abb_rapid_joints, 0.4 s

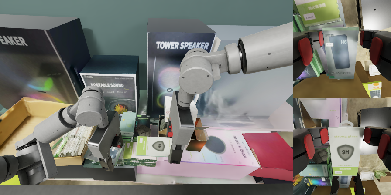R joints 20 94 148 81 118 -63 -14, 434 -134 208, 0 -1 -100, -100 7 0, 82. L joints -128 -99 153 -99 -34 121 25, 437 161 90, 0 0 -100, -96 28 0, 106. Torso joints 553. Base. Camera 133 1 803, 74 -2 -67, -1 -100 2
T_ROB_R: MoveAbsJ [20.2,94.5,148.1,80.8,118.2,-63.2,-13.9], vmax, fine, tool0;
T_ROB_R: g_MoveTo 82.0;
T_ROB_L: MoveAbsJ [-127.9,-99.3,152.7,-99.3,-34.3,121.0,25.1], vmax, fine, tool0;
T_ROB_L: g_MoveTo 106.0;
Set_torso [553.0];
Set_base [0.0,0.0,0.0];

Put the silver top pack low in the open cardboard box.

T_ROB_R: g_MoveTo 69.6;
T_ROB_L: MoveAbsJ [-127.8,-99.3,152.7,-99.3,-34.2,121.0,25.1], vmax, fine, tool0;
T_ROB_L: g_MoveTo 102.0;
